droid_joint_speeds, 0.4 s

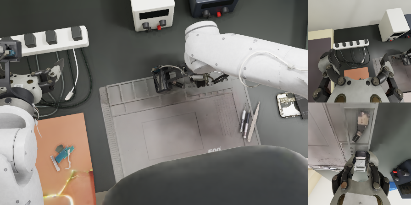R joints -10 -71 -25 -65 -31 -33 50, 429 -129 28, -1 -1 -100, 100 6 -1, 29. L joints 89 -84 -93 -127 79 -6 -64, 459 250 280, 81 -10 -57, -13 -99 -1, 121. Camera 190 26 1078, 17 -3 -99, -16 -99 0

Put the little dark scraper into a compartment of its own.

[-0.01, -0.01, 0.00, 0.02, -0.01, 0.00, -0.01, 0.80, 0.00, 0.00, 0.00, 0.00, 0.00, 0.00, 0.00, 0.00]
